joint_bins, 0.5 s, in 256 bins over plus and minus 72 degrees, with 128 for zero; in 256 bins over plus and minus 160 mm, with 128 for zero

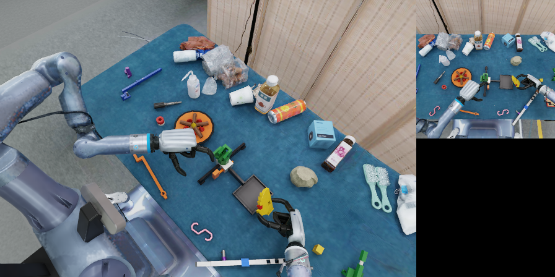R joints 46 -72 -10 -66 -98 44 98, 415 -236 93, -9 98 -18, 93 2 -36, 72, tips -11 85 132, -22 144 145, -24 79 88, -41 80 79, -57 82 66. L joints -56 -90 1 -115 57 80 24, 334 -7 165, -7 -76 -65, 87 -36 33, 88, tips 4 81 139, 18 155 150, 19 78 80, 37 82 73, 54 83 64. Camera 181 -221 850, 32 34 -89, 73 -68 0

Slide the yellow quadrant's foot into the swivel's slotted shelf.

121 123 128 119 127 139 147 71 128 128 128 128 128 128 128 128 128 128 128 128 128 128 128 130 116 135 144 153 131 125 255 128 128 128 128 128 128 128 128 128 128 128 128 128 128 128
